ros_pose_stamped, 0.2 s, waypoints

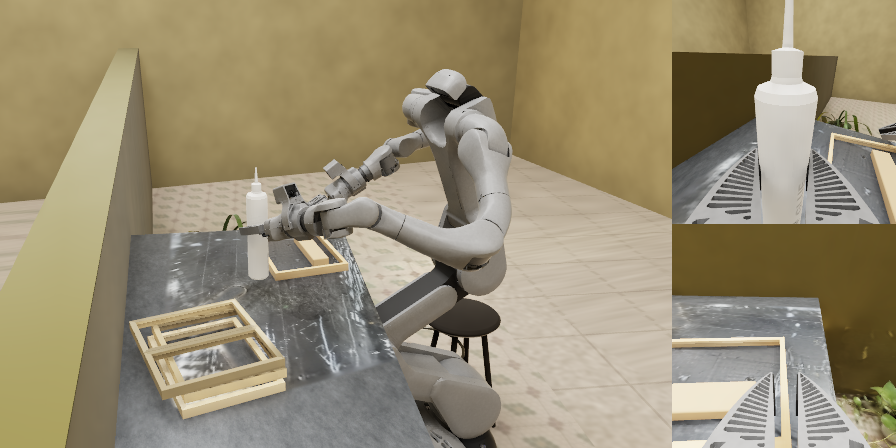R 341 -316 65, 86 -4 -50, -5 -100 0, 29. L 565 26 176, 35 -88 -34, -93 -37 0, 63. Camera 914 1629 780, -32 -88 -34, -94 34 0
right_pose: {position: {x: 0.3408, y: -0.3156, z: 0.0649}, orientation: {x: 0.866, y: -0.020, z: 0.499, w: 0.013}}
right_gripper: {position: 0.0291}
left_pose: {position: {x: 0.5647, y: 0.0258, z: 0.1760}, orientation: {x: 0.676, y: -0.459, z: 0.477, w: 0.324}}
left_gripper: {position: 0.0630}

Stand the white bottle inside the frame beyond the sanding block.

right_pose: {position: {x: 0.3409, y: -0.3155, z: 0.0650}, orientation: {x: 0.866, y: -0.019, z: 0.499, w: 0.013}}
right_gripper: {position: 0.0308}
left_pose: {position: {x: 0.5560, y: 0.0138, z: 0.1761}, orientation: {x: 0.676, y: -0.459, z: 0.477, w: 0.324}}
left_gripper: {position: 0.0233}
